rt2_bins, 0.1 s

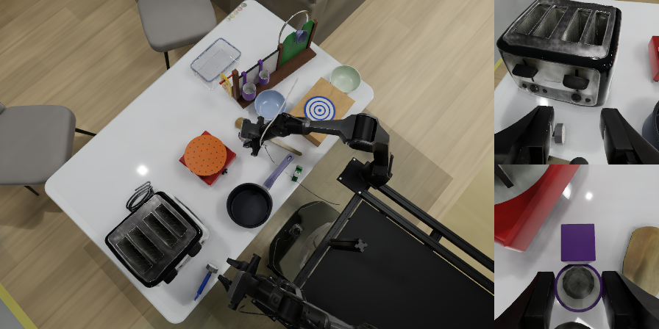R 458 -67 64, 43 27 -86, 52 -85 0, 33. L 203 334 237, 82 21 -53, 21 -98 -7, 36. Camera 216 227 1154, 16 -19 -97, -77 -64 0

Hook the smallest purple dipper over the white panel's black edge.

0 135 115 141 130 127 118 255 128 128 128 128 128 128 150
